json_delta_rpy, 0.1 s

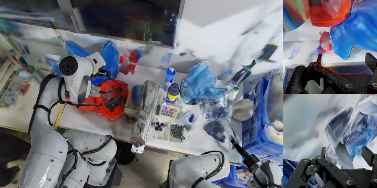R 240 -502 36, 76 51 -40, -1 62 78, 75. L 349 299 383, 50 0 -87, 3 100 2, 87. Camera -178 -31 1284, 44 9 -89, 21 -98 0

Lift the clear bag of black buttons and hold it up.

{"right": {"position": {"x": 1.7, "y": 1.2, "z": -1.9}, "grip": 0.84}}
